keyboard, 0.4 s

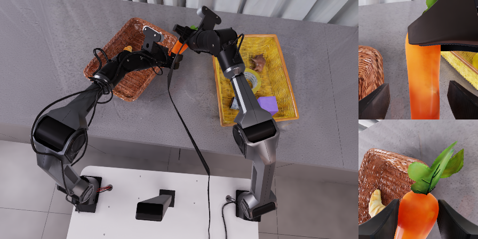R 31 616 500, -40 72 57, 81 57 -15, 39. L -13 635 458, 64 54 54, 74 -25 -63, 61. Camera 771, 1 95 32, 100 -1 0

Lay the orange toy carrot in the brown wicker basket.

R> x39 L> s1 x60
